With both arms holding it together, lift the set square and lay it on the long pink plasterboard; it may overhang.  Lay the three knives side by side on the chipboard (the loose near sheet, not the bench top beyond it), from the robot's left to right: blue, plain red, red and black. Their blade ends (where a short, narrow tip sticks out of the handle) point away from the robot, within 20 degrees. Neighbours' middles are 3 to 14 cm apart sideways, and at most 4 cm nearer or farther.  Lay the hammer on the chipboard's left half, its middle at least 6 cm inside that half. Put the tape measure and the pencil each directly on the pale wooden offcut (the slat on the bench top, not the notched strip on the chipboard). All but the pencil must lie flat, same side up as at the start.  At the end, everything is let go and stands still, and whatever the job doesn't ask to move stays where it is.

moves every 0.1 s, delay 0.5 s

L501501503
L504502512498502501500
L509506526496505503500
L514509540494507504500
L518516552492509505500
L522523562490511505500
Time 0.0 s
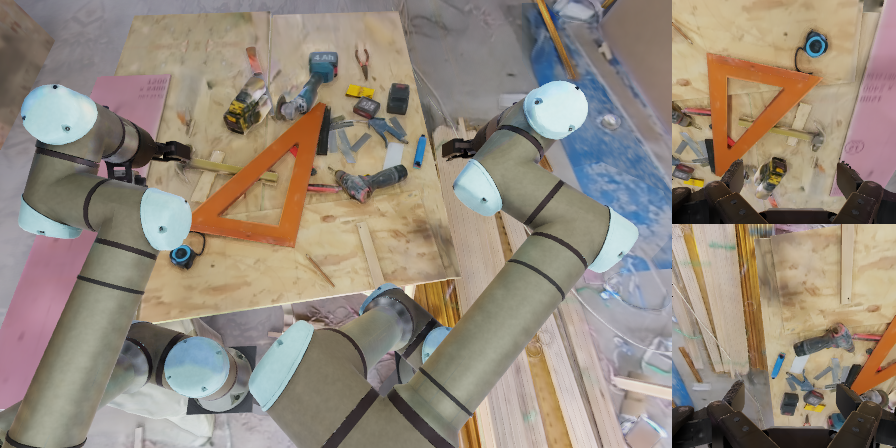C561 R575663377498588548400499498087 L412661373498588548400500496088

L525533571489513506500
L528544577488514506500
L530556580487515506500
L531567579487515505500
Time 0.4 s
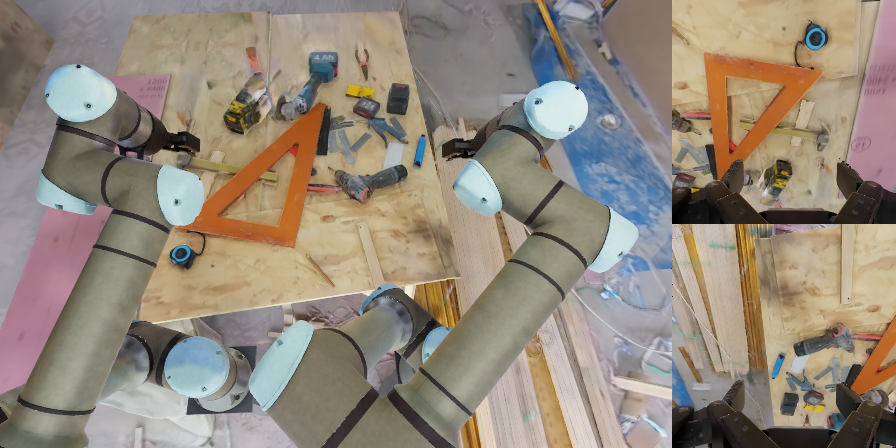C561 R575663377498588548400499498087 L416663383497590543400496502088

L530576576487515504500
L529584571487515504500
L528590564487515504500
L526593555488514503500
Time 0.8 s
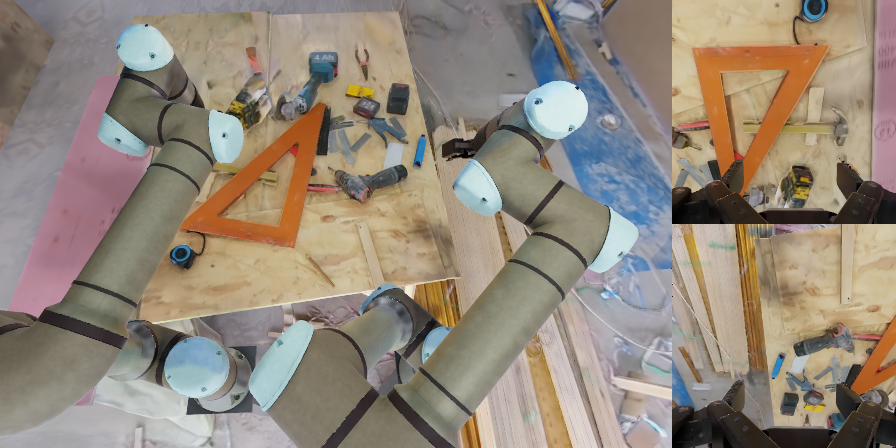C561 R575663377498588548400499498087 L425677409496595531402490518088

L522590545489513502500
L518583535490511502500
L514571526492510502500
L511554518494507501500
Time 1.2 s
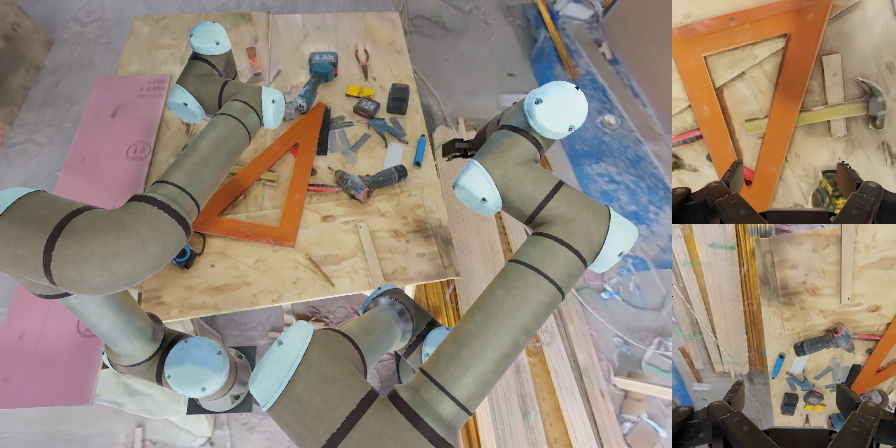C561 R575663377498588548400499498087 L437705435494599515408489538088

L507534511496505500500
L504515505
L502504501
hold
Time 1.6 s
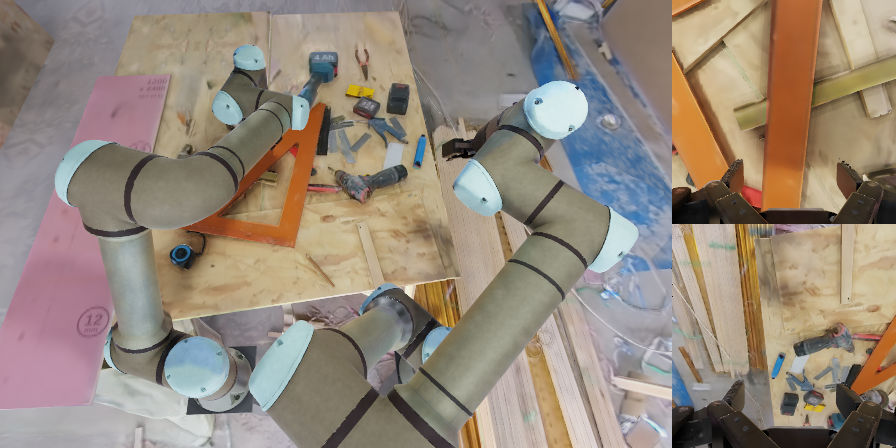C561 R575663377498588548400499498087 L445736451492600503416492553088

hold
hold
R499502503500499500500
R494507513501495500500
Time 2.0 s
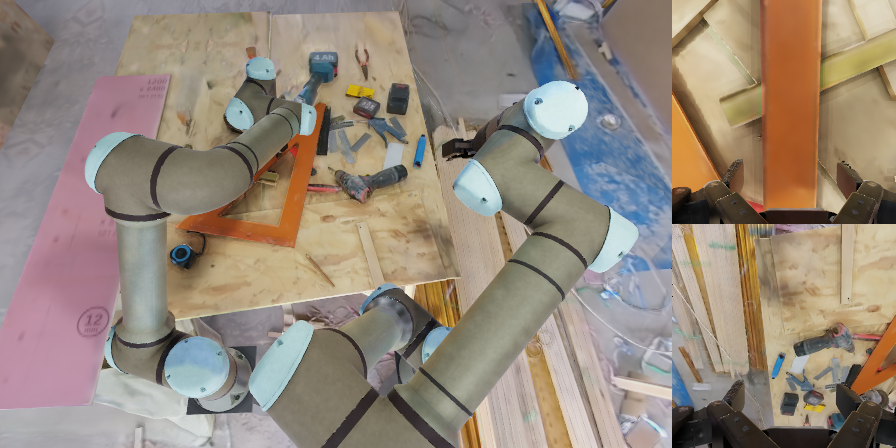C561 R575663377498588548400499498087 L447748454491600498419494558088

R486515527501489501500
R475525541502483501500
R462535550502479502500
R446546555503475502500
R428555554503471503500
R411564548504468503500
R395571537504466503500
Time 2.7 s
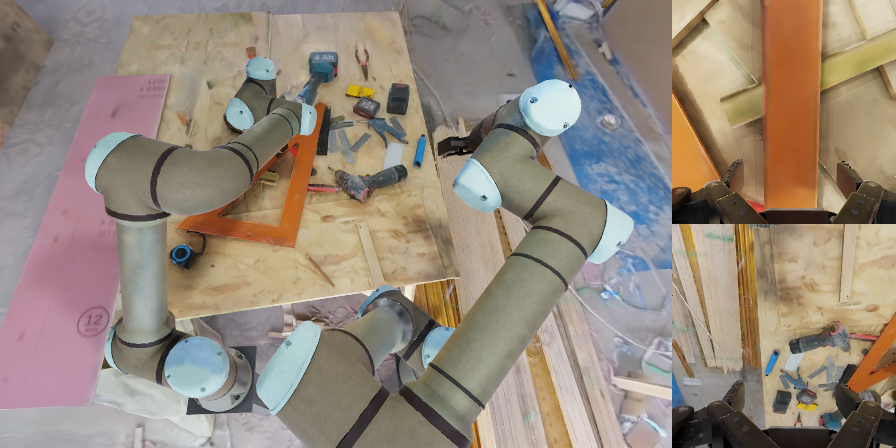C561 R572666384494587548401499490087 L447748454491600498419494558088

R383576521504466503500
R374579502503465504500
R372580482503466504500
R376578464502467504500
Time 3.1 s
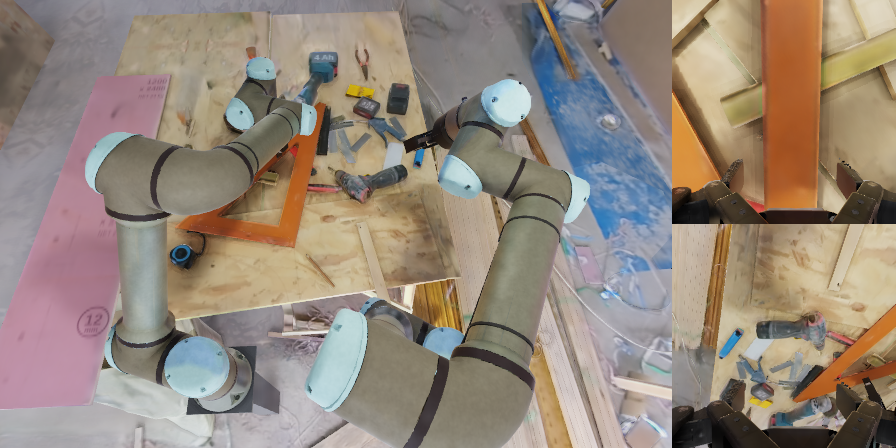C561 R552683404476585547409497458087 L447748454491600498419494558088

R386573449502470504500
R401565439502472504500
R418557436502476504500
R436546440501480503500
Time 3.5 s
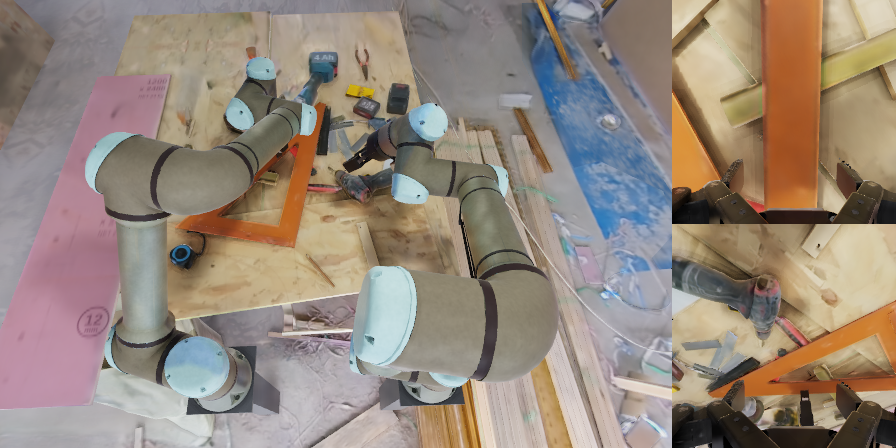C561 R509710412454581536435497424087 L447748454491600498419494558088

R454535452500485502500
R473521469500491501500
R489510486500496501500
R497502496
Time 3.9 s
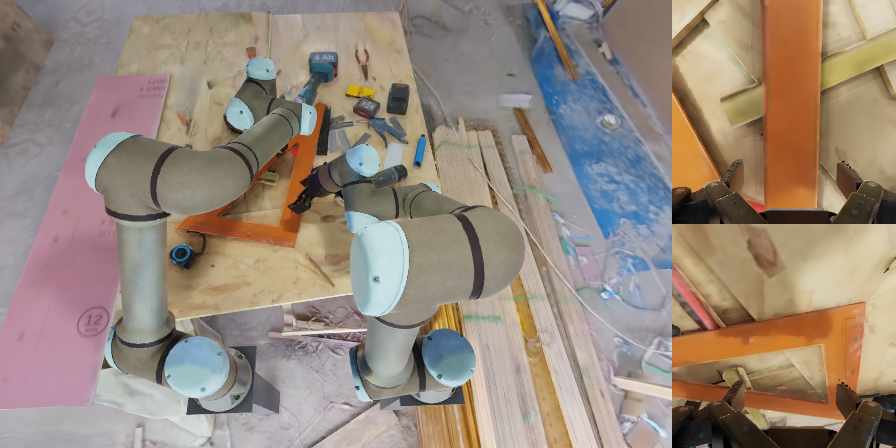C561 R469736395440578518468497405087 L447748454491600498419494558088

hold
hold
hold
R497504501 L499505500
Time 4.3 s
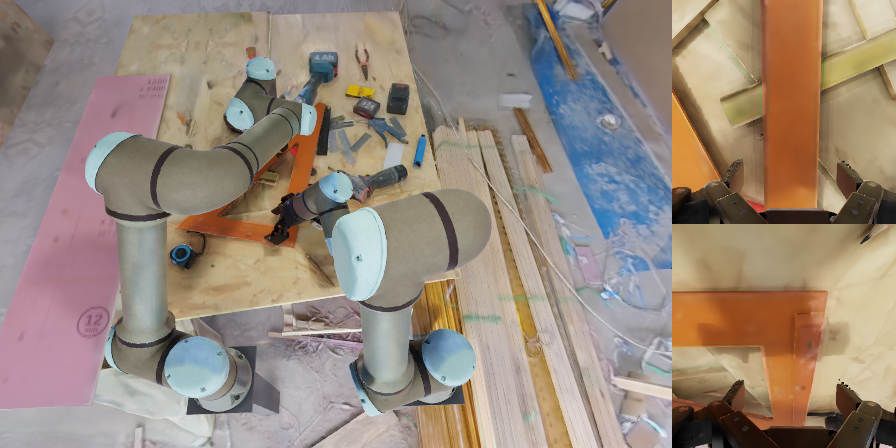C561 R453747380435576508485497401087 L447748454491600498419494558088

R494508501 L499509500
R492510501 L498512500
R493508501 L498512500
R494507502 L497511500
R494506502 L497510500
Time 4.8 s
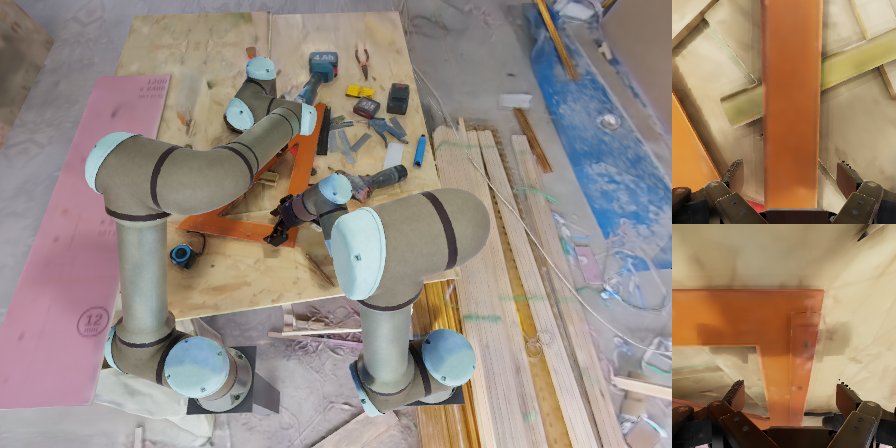C561 R452748379435576507486497401087 L447748454491600498419494558088

R495506501 L497509499
R495505501 L498508499
R496505501 L498508499
R497503501 L498505500
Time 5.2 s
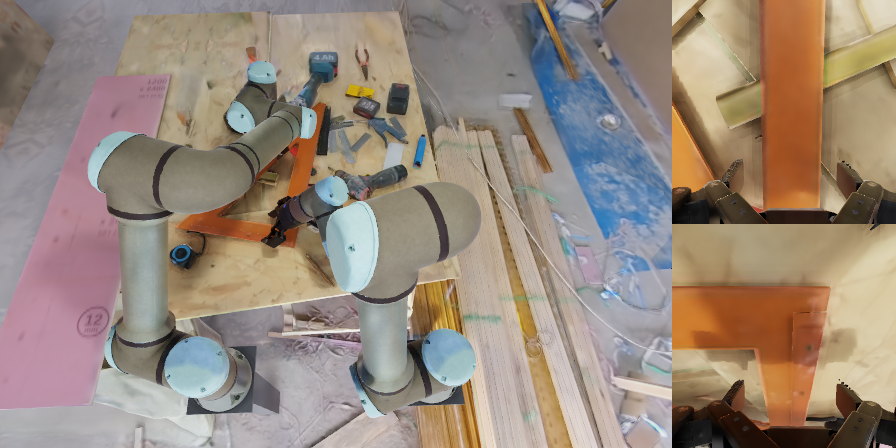C561 R450751380435576507486497401087 L447751454491600498419494559088

R497503500 L498505500
R497503500 L498505500
R497504500 L498506500
R497503500 L498506499
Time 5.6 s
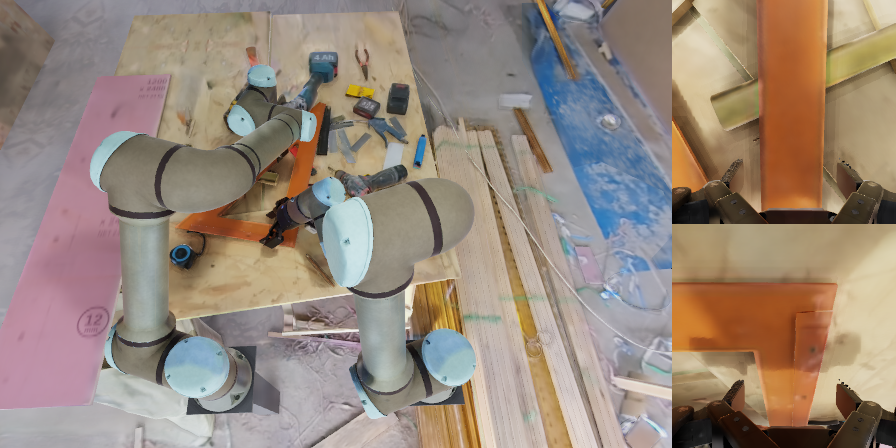C561 R448753380435576507486497401087 L447754454491600498419494559088

R497503500 L498505499
R497502500 L498505499
R498502501 L498504499
R498502501 L498504499
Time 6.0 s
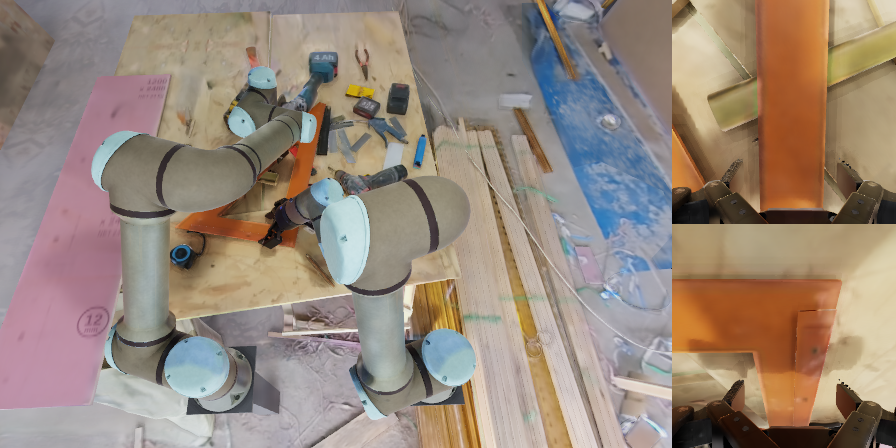C561 R447754381435576507486497401087 L447756455491600498419494559088

R498502500 L498504500
R498502500 L498504500
R498502500 L498504500
R498503500 L498503500
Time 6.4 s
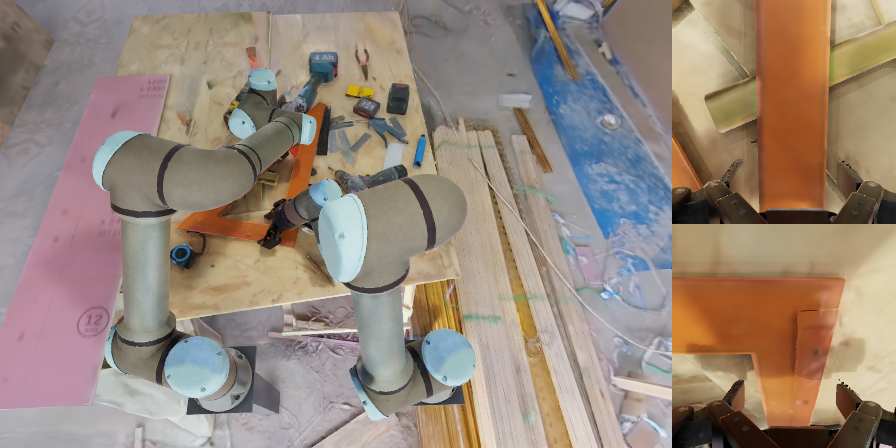C561 R446755381435576507486497401087 L446757454491600498419494559088

R498503500 L498504499
R498502500 L498504499
R498502501 L498505499
R497502500 L498505499
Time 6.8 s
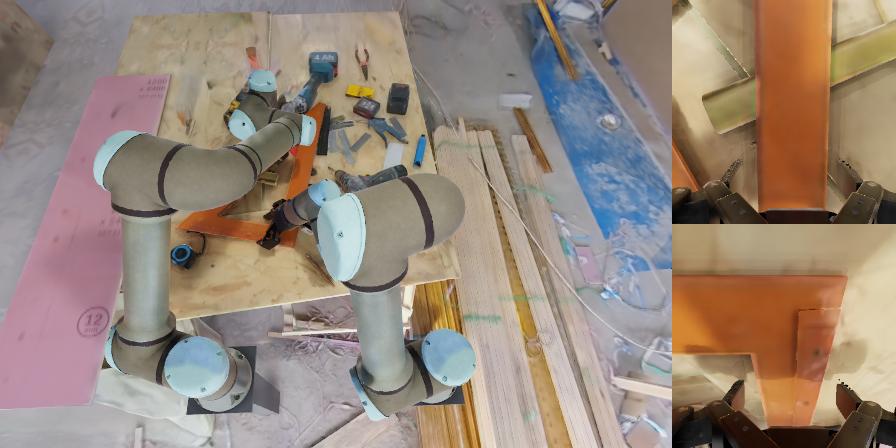C561 R446756381435576507486497401087 L446758454491600498419494559088

R498502500501500500460 L498503499500499500460
R499501500501500500460 L498502499500499500460
R500500500500500500460 L499501500500499500460
R500500499499500500460 L499501500500500500460
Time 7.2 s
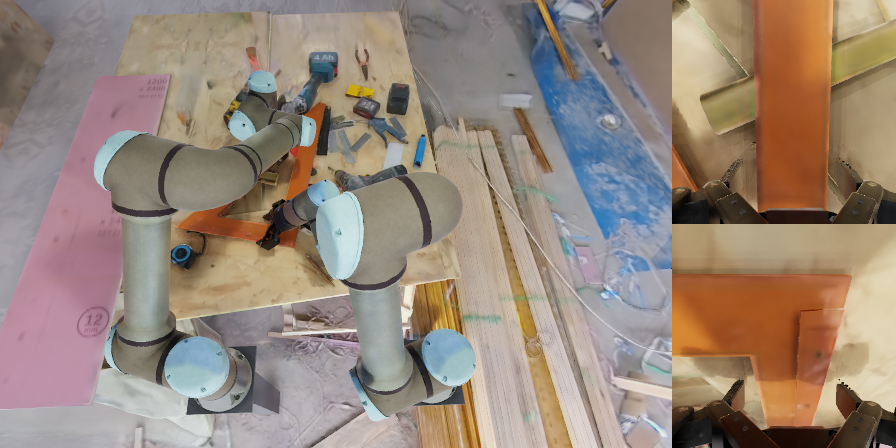C561 R445756381435576507486497401087 L446759454491600498419494559088

R500500500500500500460 L499501499500500500460
R500500500500500500460 L499501499500500500460
R500500500500500500460 L499501499500500500460
hold
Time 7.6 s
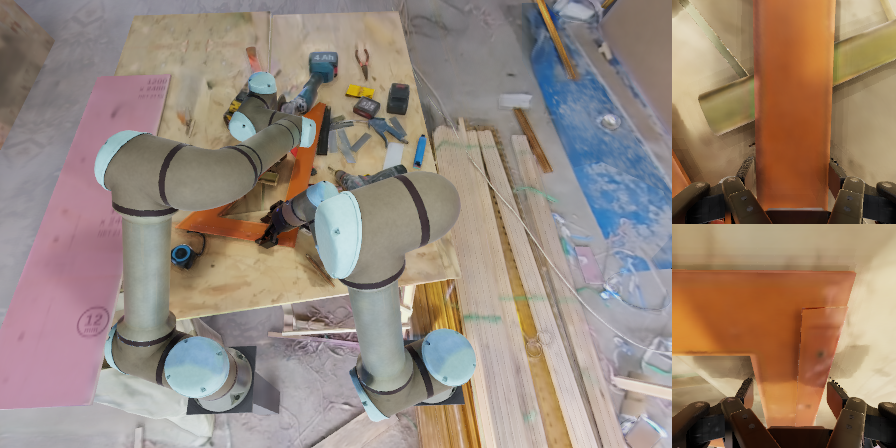C561 R444757381435576508486498401068 L446760454491600499419494558069

hold
hold
hold
hold
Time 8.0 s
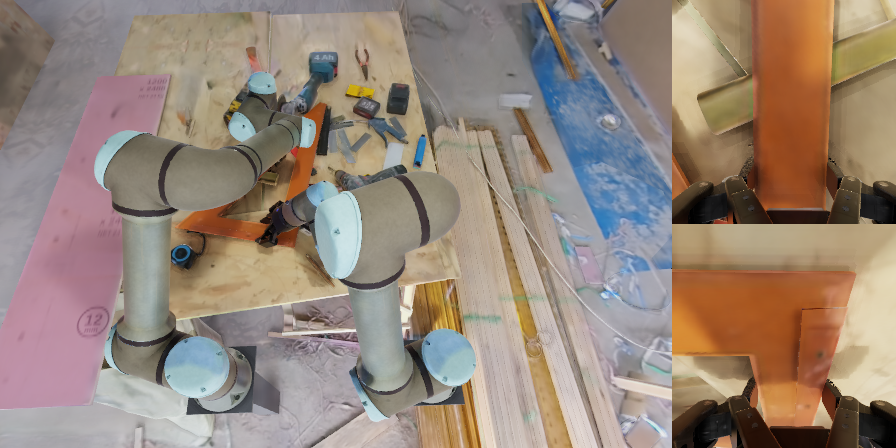C561 R444757381435576507486498401064 L446760455492600499419494558067

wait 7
R502494494 L500495493
R503488487 L502489486
R503476479 L502477478
R502468476 L502468475
R501476483 L501475482
R501489493 L500489492
hold
hold
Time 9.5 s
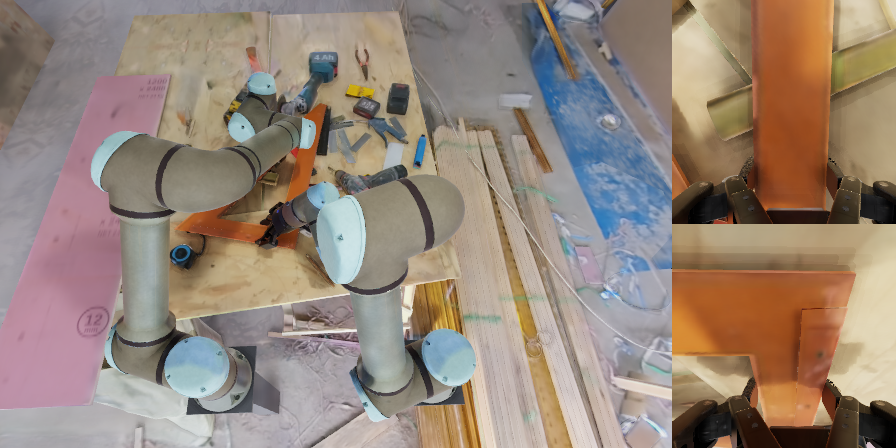C561 R445754378435576507486497401064 L446758451492600499419494558067

hold
R494485489 L493485488
R487470478 L487470477
R472460475502500499490 L472456474502500500490
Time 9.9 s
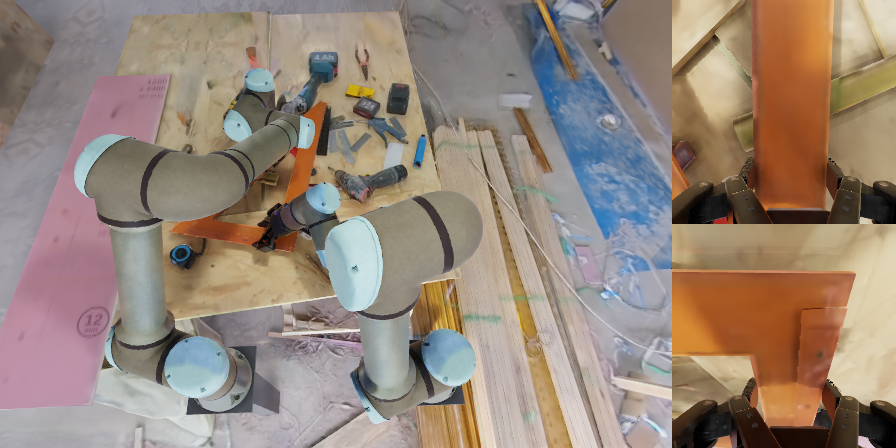C561 R445747372435576507486497401064 L447751446492600499419494558067

R463463481504500499490 L462455480503500499490
R467474490504500499490 L467466489503500499490
R479484494 L479479493
R488491498 L488488497501500499490
R487490498501500500490 L487488497
R488491498 L488488497502500499490
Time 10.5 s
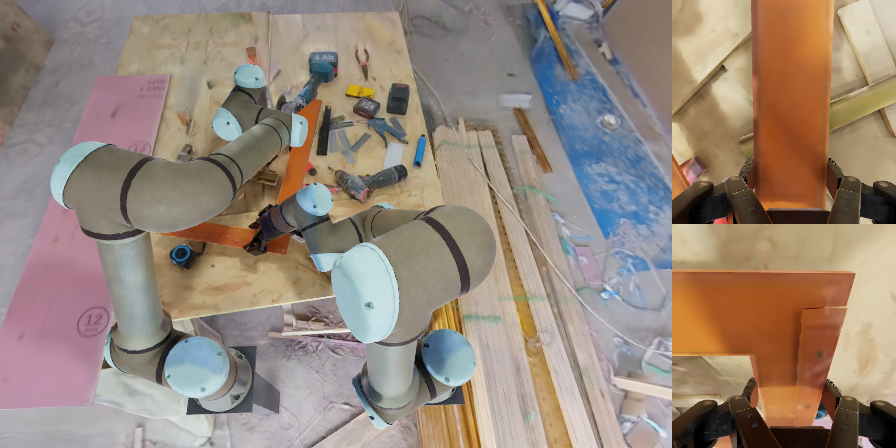C561 R439738366436576508486498401064 L440740440492600500419493558067

R488491498502500499490 L488488497
R488491497 L487488497
R487491498 L487488496
R491493499 L491490498501500500490
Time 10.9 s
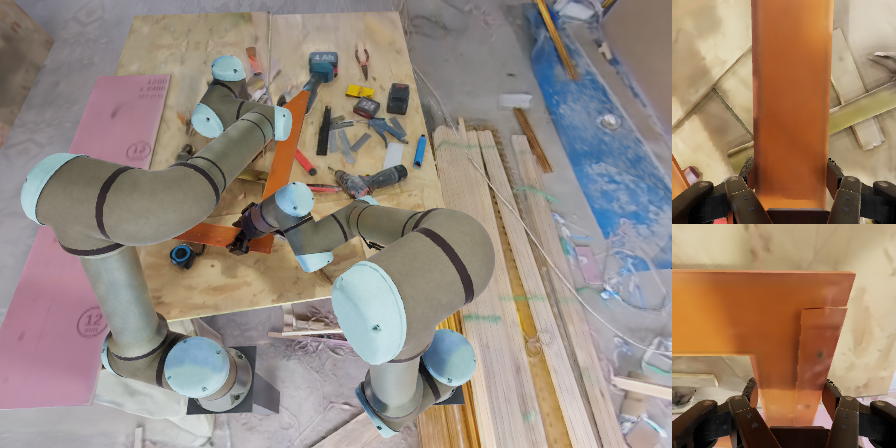C561 R431732364436576510486501401064 L432732438493600502419493558067

R478484496502500499490 L478478495503500499490
R464476492503500499490 L464466491504500498490
R463479491503500499490 L462471489503500499490
R476491494 L475488492
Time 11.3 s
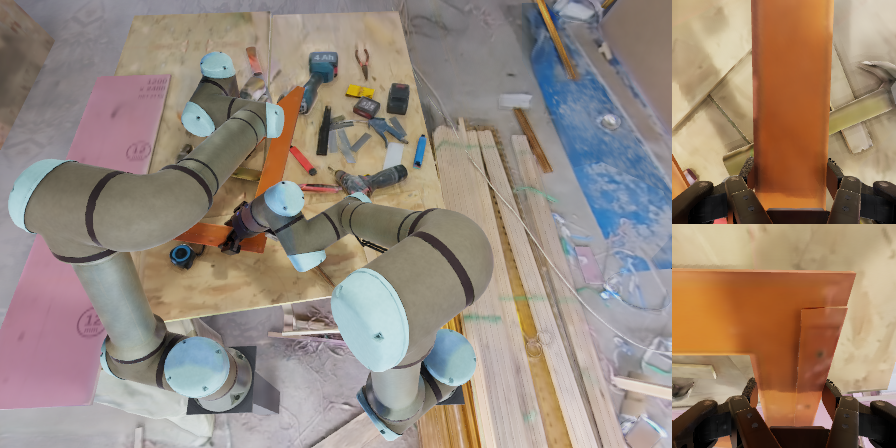C561 R427729363437577511486503401064 L428729437493600503419493558067

R487500496 L485499494500499500490
R486500496 L483499494
R486500496500499500490 L483499494
R486500496 L483499495
